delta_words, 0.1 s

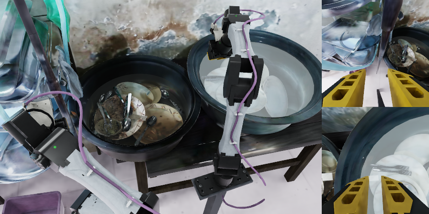R 225 731 909, -19 90 39, 97 10 23, 20. L -313 634 475, -27 55 79, 94 -2 34, 39. Camera 945, 0 76 65, 100 0 0

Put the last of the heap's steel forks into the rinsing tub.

R left 73 up 16 near 29 tipaway 1 ccw 1 tipleft 2 close 1 L right 0 open 1
